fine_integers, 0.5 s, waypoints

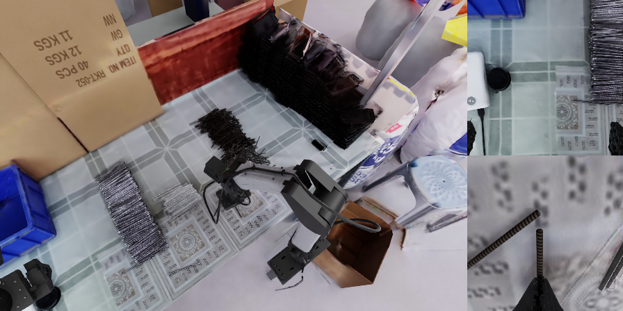R 267 -194 13, 5 0 -100, -10 -99 -1, 3. L 279 311 304, 49 -2 -87, -3 -100 1, 94. Camera 9 -16 861, 42 -30 -86, -57 -82 0
26664,-19426,1331,-31326,1604,-847,286,27872,31130,30449,30259,-443,7908,9400

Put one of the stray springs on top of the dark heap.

28797,-21322,8271,-30718,5066,-250,0,27868,31126,30453,30257,-442,7909,9400
